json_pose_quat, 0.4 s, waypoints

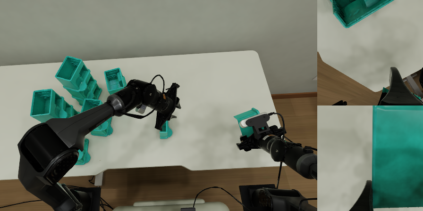R 220 -320 120, 47 -3 -88, 29 -94 18, 79. L 293 -28 192, 8 -46 -88, 87 -40 29, 29. Camera 25 8 852, 40 3 -91, -1 -100 -4
{"right": {"position": [0.220, -0.320, 0.120], "rotation": [0.056, 0.956, 0.168, 0.234], "gripper": 0.079}, "left": {"position": [0.293, -0.028, 0.192], "rotation": [0.225, 0.832, 0.500, -0.087], "gripper": 0.029}}

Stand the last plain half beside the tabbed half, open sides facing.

{"right": {"position": [0.287, -0.194, 0.168], "rotation": [-0.074, 0.884, 0.092, 0.453], "gripper": 0.039}, "left": {"position": [0.314, -0.048, 0.254], "rotation": [0.302, 0.564, 0.700, -0.318], "gripper": 0.031}}
